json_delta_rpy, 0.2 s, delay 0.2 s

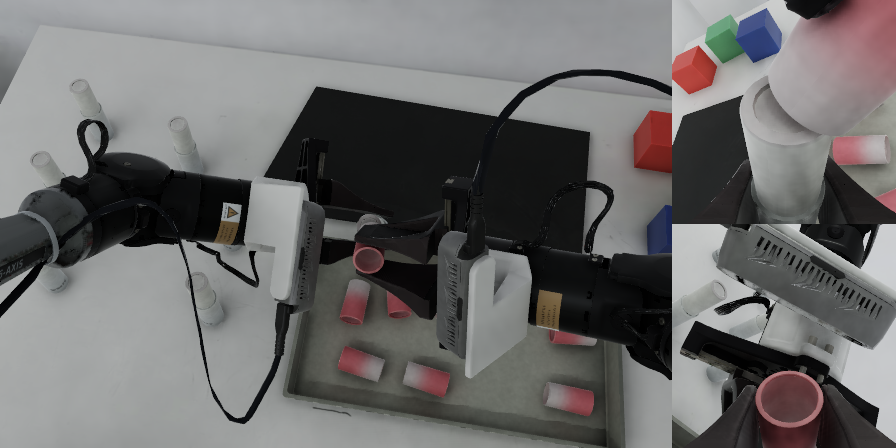R 326 -5 198, 19 94 -29, 54 15 83, 24. L 382 2 133, 23 -90 -37, -89 -4 -46, 23. Camera 91 -12 681, 47 8 -88, 17 -99 0

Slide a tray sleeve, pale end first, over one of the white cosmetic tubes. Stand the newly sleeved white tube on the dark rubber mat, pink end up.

{"right": {"position": {"x": 8.0, "y": -6.3, "z": 3.2}, "rotation": {"roll": 0.2, "pitch": 0.7, "yaw": -0.6}, "grip": 0.15}, "left": {"position": {"x": 0.4, "y": 0.3, "z": -0.2}, "grip": 0.13}}
